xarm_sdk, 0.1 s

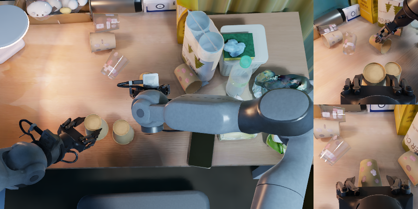R 566 -46 74, 50 3 -86, 5 -100 0, 79. L 430 127 141, 54 -45 -71, -64 -77 0, 56. Camera 111 -51 1336, 30 -1 -95, -4 -100 0
right.set_servo_cartesian([565.6, -46.1, 74.0, -179.8, -30.2, 2.6])
right.set_gripper_position(747)
left.set_servo_cartesian([430.3, 126.6, 141.3, 179.8, -44.6, -39.9])
left.set_gripper_position(537)

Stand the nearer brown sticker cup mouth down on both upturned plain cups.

right.set_servo_cartesian([569.5, -43.9, 64.8, -179.8, -30.2, 2.9])
right.set_gripper_position(751)
left.set_servo_cartesian([429.0, 129.0, 128.9, 180.0, -44.5, -39.8])
left.set_gripper_position(478)
